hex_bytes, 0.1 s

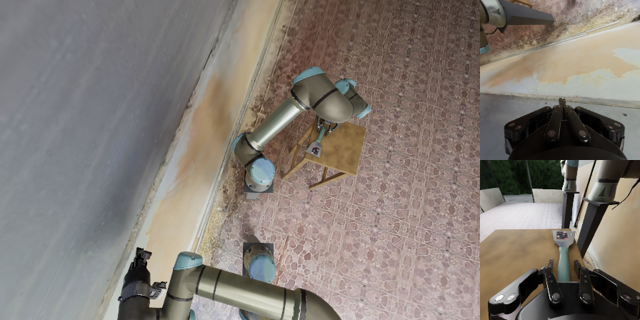R 505 1279 502, -34 61 -72, -91 -3 41, 50. L -358 850 -119, -34 78 53, -56 28 -78, 0. Camera 1302, 0 97 25, 100 0 0

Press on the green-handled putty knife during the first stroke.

8168007C88018017F7329800800800800800800FFE
